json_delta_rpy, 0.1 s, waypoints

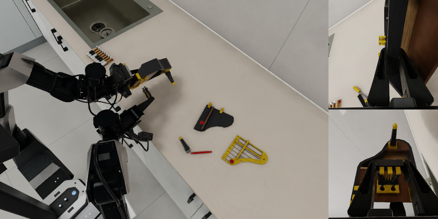R 393 -69 101, 100 -7 -3, 0 48 -88, 33. L 441 27 131, 96 -17 -23, -27 -83 -49, 14. Camera 96 -385 750, 40 33 -85, 63 -77 -1

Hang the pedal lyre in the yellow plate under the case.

{"right": {"position": {"x": 0.6, "y": 5.6, "z": 0.0}, "rotation": {"roll": 0.4, "pitch": -0.1, "yaw": 0.0}, "grip": 0.00}, "left": {"position": {"x": -0.4, "y": -0.9, "z": 0.1}, "rotation": {"roll": 0.2, "pitch": -0.1, "yaw": -0.3}, "grip": 0.00}}
